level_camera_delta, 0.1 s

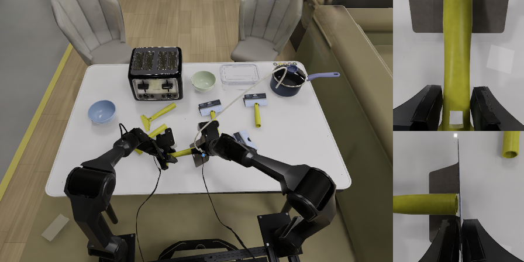R 46 781 418, -19 88 44, 96 8 26, 1. L -94 839 412, 54 84 10, 23 -4 -97, 23. Camera 906, 0 84 54, 100 0 0

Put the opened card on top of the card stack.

R522515508500500503499 L487500517501490501477
